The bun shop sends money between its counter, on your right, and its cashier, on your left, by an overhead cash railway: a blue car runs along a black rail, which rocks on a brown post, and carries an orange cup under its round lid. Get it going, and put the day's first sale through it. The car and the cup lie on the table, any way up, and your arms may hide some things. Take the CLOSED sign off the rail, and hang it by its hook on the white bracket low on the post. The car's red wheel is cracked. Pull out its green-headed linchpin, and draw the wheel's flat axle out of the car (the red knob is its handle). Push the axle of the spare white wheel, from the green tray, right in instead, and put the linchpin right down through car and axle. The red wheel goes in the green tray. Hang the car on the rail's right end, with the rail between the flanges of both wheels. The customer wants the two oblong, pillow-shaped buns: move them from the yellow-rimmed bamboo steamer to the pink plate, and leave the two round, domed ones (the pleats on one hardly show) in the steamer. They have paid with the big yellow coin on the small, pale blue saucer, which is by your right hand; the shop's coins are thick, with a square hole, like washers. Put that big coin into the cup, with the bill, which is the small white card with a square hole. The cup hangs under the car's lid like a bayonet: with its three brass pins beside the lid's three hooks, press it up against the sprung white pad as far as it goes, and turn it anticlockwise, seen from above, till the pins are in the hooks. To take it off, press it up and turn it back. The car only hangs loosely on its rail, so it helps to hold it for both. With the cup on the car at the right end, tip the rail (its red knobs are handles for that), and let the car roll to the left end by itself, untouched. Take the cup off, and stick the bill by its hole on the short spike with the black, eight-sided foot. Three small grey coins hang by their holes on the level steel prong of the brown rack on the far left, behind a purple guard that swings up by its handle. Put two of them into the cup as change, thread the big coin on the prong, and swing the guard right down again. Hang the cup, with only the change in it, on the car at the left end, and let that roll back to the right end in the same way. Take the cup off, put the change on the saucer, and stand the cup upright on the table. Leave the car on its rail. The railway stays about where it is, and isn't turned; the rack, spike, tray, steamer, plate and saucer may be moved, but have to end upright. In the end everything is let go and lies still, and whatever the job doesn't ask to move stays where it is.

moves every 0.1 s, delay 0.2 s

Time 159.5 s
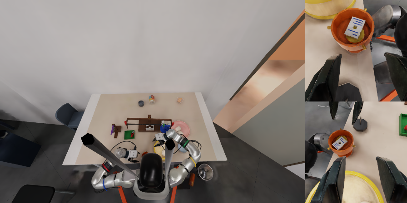C551 R504729327425562477471500596038e570697304 L477748307575566503499505400057e420713265

L507501500501484488508
L507502500501484487511
L508503499501484487507
L508504498500484486510
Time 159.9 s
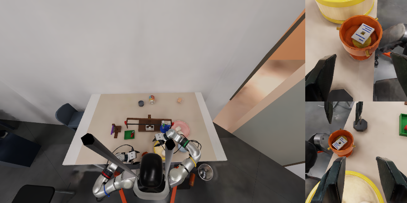C551 R504729327425562477471500596038e570697304 L479748308582554521522505402070e423719255

L509503497500485486508
L507502497500491491500e508502486
L505501497499497496500e502498495
L504500496
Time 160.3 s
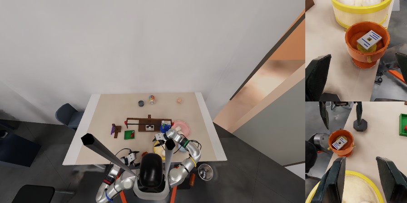C551 R504729327425562477471500596038e570697304 L480750309583541538540503408080e427723248

L504499496
L504499496
L504499496
L503499497
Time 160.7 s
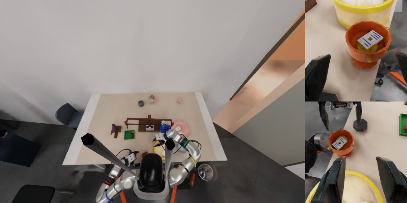C551 R504729327425562477471500596038e570697304 L480750309583542537540503408080e427723247

L502499498
L502499499
hold
hold
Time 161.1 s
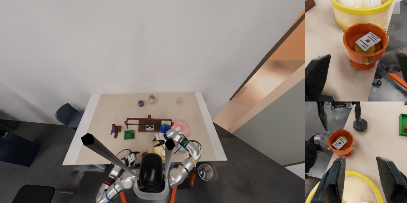C551 R504729327425562477471499596038e570697304 L481750308584541537540501408080e427723247

hold
hold
L507505503
L512508505499500499500
L515510506
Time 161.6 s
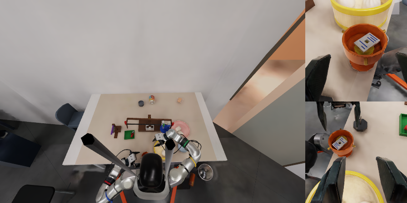C551 R504729327425562477471499596038e570697304 L482750308584541537540500408080e427724248

L512510504
L510509504
L508507503
L507506503
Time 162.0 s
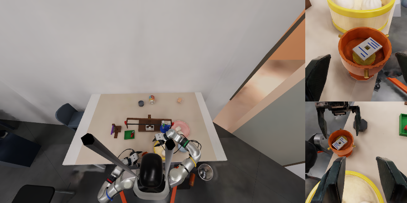C551 R504729327425562477471499596038e570697304 L487753310584540536540499408080e428727251

L507505503
L507505504
L507505504
L504504502500500500460e498501506
